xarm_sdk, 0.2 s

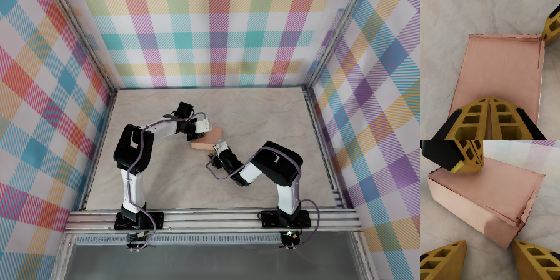R 318 -30 16, 78 38 -50, 45 -89 3, 51. L 406 37 54, 22 -59 -78, -97 -6 -23, 0. Camera -162 0 963, 50 0 -86, -1 -100 -1
right.set_servo_cartesian([317.7, -29.7, 16.2, 177.1, -59.7, 29.5])
right.set_gripper_position(468)
left.set_servo_cartesian([406.0, 37.5, 54.2, -163.6, -35.8, -95.9])
left.set_gripper_position(0)

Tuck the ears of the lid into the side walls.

right.set_servo_cartesian([310.0, -28.8, 23.3, 178.3, -59.8, 29.2])
left.set_servo_cartesian([405.9, 37.4, 54.3, -163.6, -35.7, -95.9])
